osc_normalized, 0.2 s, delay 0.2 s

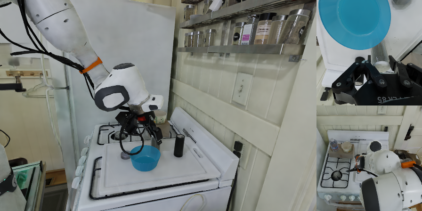R 546 0 134, 42 3 -91, -6 100 0, 47. Camera 246 -548 498, 46 83 -32, 88 -46 6

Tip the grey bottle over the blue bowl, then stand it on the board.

[0.000, 0.000, 0.000, -0.001, -0.003, 0.005, 0.95]
